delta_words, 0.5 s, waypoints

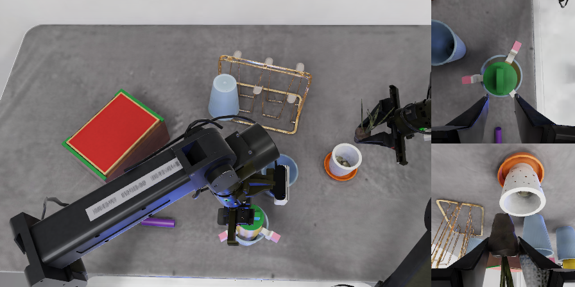R 313 711 371, -59 80 12, -10 7 -99, 31. L 36 654 186, 25 97 -5, -9 -2 -100, 30. Camera 864, -2 90 44, 100 3 0

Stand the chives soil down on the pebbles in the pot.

R left 12 down 4 near 19 tipnear 3 cw 4 tipleft 6 close 6 L right 0 open 1
